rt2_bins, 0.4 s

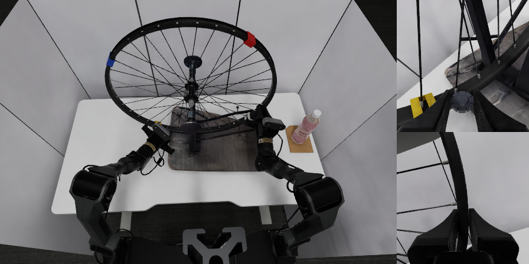R 446 -251 287, 99 -6 13, -2 -95 -30, 13. L 443 130 139, 80 -42 -43, -58 -72 -38, 28. Camera -81 11 1035, 50 -2 -87, -4 -100 0

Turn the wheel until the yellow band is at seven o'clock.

0 128 128 128 128 128 128 235 127 128 127 124 122 145 255
